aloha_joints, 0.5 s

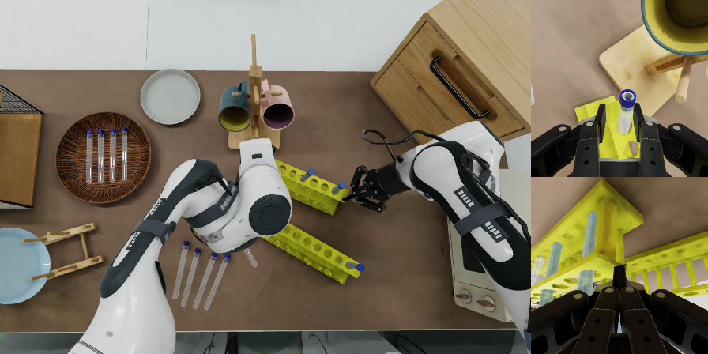R joints 1 17 0 -109 38 103 53, 534 -205 104, -27 60 -75, -92 -40 1, 0. L joints -27 21 -9 -104 35 141 -109, 642 51 124, 47 10 -88, 71 -63 31, 32. Camera 464 36 897, 16 -3 -99, -1 -100 2
[-0.465, 0.373, -0.151, -1.815, 0.617, 2.468, -1.902, 0.37, 0.020, 0.291, 0.007, -1.903, 0.667, 1.806, 0.934, 0.00]

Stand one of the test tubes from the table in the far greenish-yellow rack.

[-0.483, 0.383, -0.136, -1.812, 0.664, 2.477, -1.952, 0.36, 0.022, 0.326, 0.009, -1.889, 0.657, 1.811, 0.914, 0.00]
